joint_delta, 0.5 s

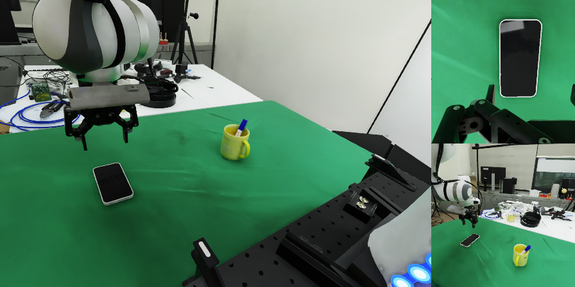R joints 27 44 1 -109 0 153 26, 555 281 126, 1 1 -100, 1 100 1, 88. Camera 43 355 459, 66 -53 -53, -55 -83 13

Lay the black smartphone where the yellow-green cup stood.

done
